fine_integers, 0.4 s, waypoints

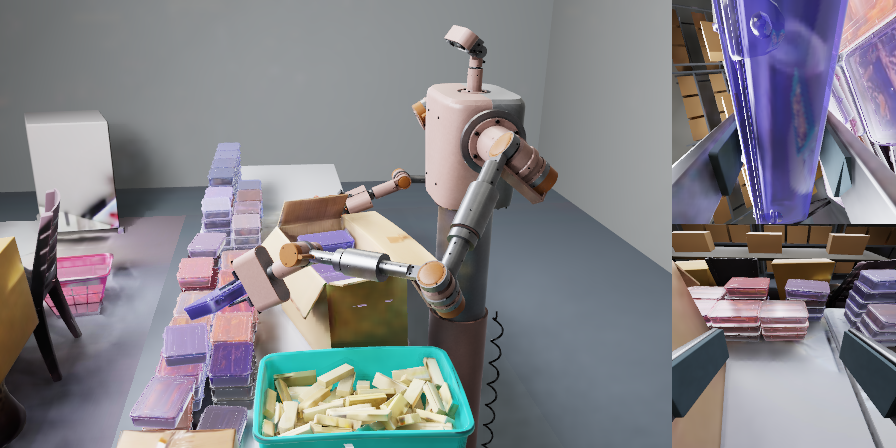R 367 -416 270, 94 1 -35, 1 -100 1, 78. L 671 249 291, 70 -46 -55, -45 32 -83, 39. Camera 563 1774 1029, -10 -93 -34, -99 10 0
36670,-41575,27034,25794,251,17862,7792,67121,24949,29055,-11237,21469,-11398,3907

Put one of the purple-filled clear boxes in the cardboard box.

36668,-41593,27027,25783,265,17854,7793,61497,16186,33880,-10601,21722,-11636,2021
